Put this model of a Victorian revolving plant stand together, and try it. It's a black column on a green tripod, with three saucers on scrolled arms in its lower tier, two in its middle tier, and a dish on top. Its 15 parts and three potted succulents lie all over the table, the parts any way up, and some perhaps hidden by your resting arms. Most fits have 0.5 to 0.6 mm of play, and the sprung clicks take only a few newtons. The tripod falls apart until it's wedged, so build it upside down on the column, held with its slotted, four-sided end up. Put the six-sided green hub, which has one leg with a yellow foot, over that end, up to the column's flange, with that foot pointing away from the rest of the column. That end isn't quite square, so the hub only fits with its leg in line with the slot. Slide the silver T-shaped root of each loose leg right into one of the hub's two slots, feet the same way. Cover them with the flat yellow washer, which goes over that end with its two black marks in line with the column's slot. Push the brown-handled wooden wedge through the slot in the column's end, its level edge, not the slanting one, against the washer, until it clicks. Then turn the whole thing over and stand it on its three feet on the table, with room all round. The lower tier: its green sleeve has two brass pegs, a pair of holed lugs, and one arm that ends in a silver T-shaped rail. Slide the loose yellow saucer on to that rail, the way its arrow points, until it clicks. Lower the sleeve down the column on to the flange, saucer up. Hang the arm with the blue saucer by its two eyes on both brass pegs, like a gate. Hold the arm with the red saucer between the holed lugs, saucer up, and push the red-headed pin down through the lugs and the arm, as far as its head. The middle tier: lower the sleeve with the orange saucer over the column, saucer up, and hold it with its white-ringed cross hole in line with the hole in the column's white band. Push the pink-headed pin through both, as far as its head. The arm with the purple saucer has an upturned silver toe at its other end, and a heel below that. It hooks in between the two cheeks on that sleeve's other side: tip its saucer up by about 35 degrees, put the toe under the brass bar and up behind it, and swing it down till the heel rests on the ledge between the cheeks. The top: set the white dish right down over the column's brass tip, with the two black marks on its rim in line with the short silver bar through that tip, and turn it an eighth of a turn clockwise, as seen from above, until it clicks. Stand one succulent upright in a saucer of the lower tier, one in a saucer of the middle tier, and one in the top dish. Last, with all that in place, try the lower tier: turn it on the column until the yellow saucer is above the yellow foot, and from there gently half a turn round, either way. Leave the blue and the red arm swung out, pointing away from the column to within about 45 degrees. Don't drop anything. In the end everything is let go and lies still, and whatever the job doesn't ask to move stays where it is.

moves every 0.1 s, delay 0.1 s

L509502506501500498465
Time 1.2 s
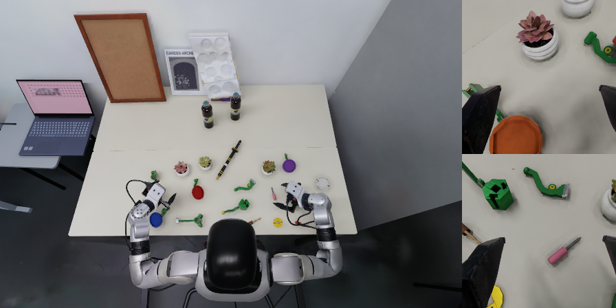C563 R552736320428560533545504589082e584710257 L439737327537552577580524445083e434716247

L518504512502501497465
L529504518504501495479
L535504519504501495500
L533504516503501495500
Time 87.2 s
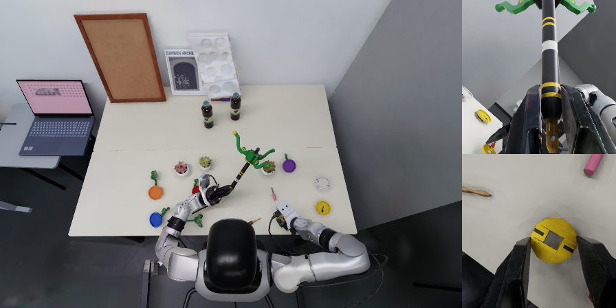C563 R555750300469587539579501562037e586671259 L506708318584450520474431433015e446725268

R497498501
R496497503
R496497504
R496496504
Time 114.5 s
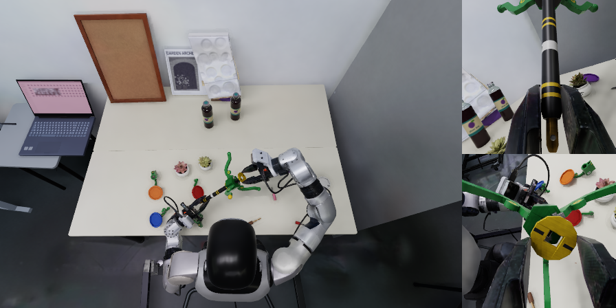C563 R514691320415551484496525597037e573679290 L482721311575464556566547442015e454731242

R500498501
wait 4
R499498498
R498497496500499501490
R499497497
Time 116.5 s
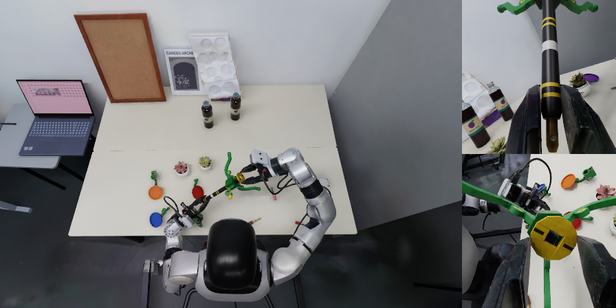C563 R513689320415550483493521598037e573679290 L482721311575464556566547442015e454731242

R501504498493506498490
R500502498494506498490e503495497
R499500496496503499490e502495498
R498500498501498500490
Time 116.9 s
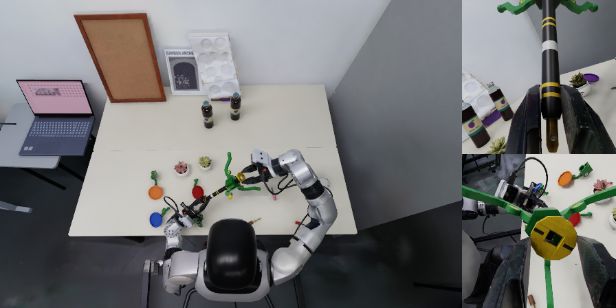C563 R513690320415550486499525597037e573678289 L482721311575464556566547442015e454731242

R496502499503494501490
R497502501504494501490
R498503503503496501490
R500503503499501500490
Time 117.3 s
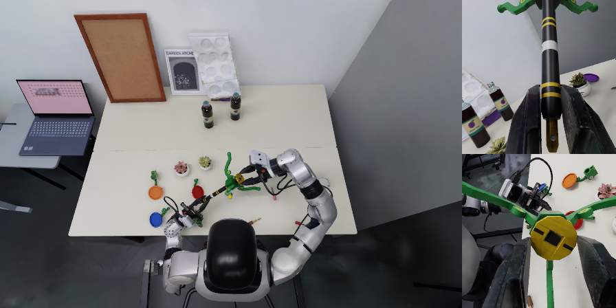C563 R512690319415550483493522597037e573678290 L482721311575464556566547442015e454731242

R501504503495505498490
R502505502494506498490
R502505500494505498490
R501503498499501500490
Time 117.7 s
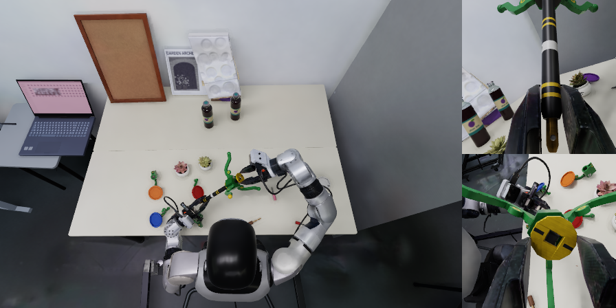C563 R512690320415550484497526597037e573678290 L482722311575464556566547442015e454731242

R501503498503497501490
R500502498505495501490
R499501498505495501490
R498500500501499500490
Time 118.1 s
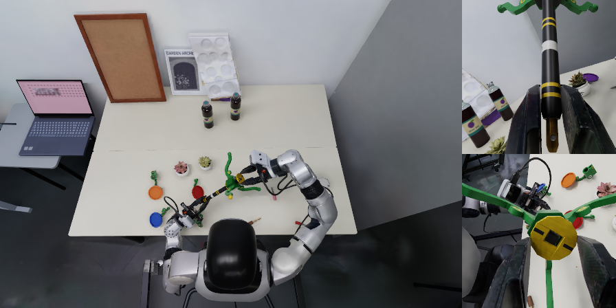C563 R512690319415550484494522597037e573678289 L482721311575464556566547442015e454731242

R497501500497503499490
R498502501496503499490
R498504501
R498504500
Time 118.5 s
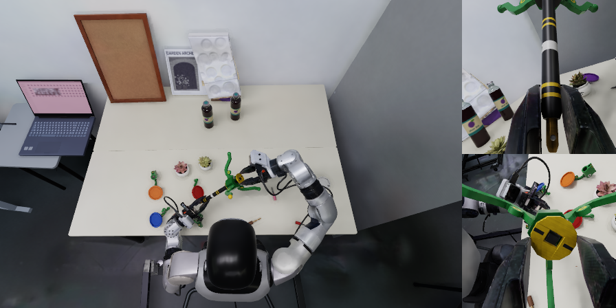C563 R512691319415550484496524597037e573678290 L482722311575464556566547442015e454731242

R497505499
R495507499
R494508499
R495507499
